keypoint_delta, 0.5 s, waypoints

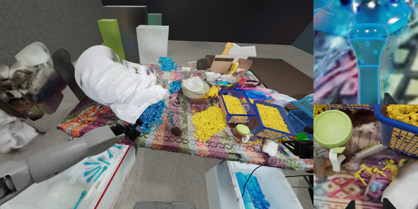R 656 521 229, 0 71 71, 100 0 0, 22. L -142 700 383, 33 85 41, 70 7 -71, 36. Base. Camera 715, 0 72 69, 100 0 0

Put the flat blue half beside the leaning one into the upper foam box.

R499500500505499501496499501 L501501500477497526527501476 B500500500
